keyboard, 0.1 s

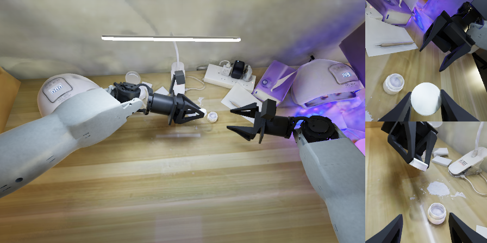R 156 478 206, -92 28 28, 28 -3 96, 52. L 52 462 222, 95 30 -7, 12 -57 -81, 32. Camera 559, 0 92 38, 100 -1 0

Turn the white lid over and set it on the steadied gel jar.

R> d2 f5 w4 k1 q1 l2 z3 L> f4 w3 i3 e1 j1 x11
